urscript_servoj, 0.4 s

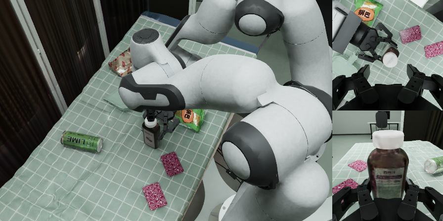R joints 14 28 -3 -138 98 109 150, 418 39 72, 2 95 -31, 100 -3 0, 57. L joints -2 -8 -24 -139 -5 131 76, 420 37 223, 0 0 -100, -58 82 0, 73. Camera 40 574 1183, 29 -48 -83, -86 -51 0
servoj([0.2439, 0.4901, -0.0540, -2.4033, 1.7119, 1.9108, 2.6230]) # right
rq_move(83) # right
servoj([-0.0430, -0.1461, -0.4245, -2.4219, -0.0798, 2.2854, 1.3316]) # left
rq_move(37) # left

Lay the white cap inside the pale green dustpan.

rq_move(178) # right
servoj([-0.0377, -0.0947, -0.4323, -2.4764, -0.0585, 2.3877, 1.3171]) # left
rq_move(51) # left
